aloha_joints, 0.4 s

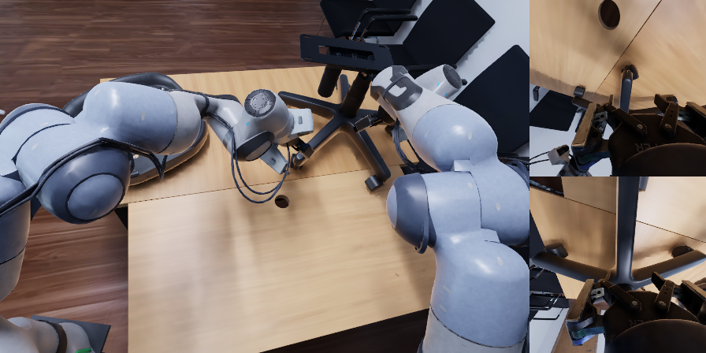R joints 22 40 -29 -88 48 133 -64, 769 -366 160, 29 25 -92, -56 82 5, 88. L joints -23 41 -18 -92 19 165 -14, 637 -131 157, 38 -39 -84, 60 79 -9, 88. Camera 13 -8 912, 54 -4 -84, 11 -99 12
[-0.399, 0.717, -0.312, -1.613, 0.334, 2.877, -0.243, 1.00, 0.379, 0.696, -0.511, -1.539, 0.834, 2.327, -1.110, 1.00]

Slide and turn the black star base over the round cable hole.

[-0.409, 0.723, -0.304, -1.594, 0.352, 2.860, -0.245, 1.00, 0.357, 0.703, -0.497, -1.534, 0.829, 2.314, -1.105, 1.00]
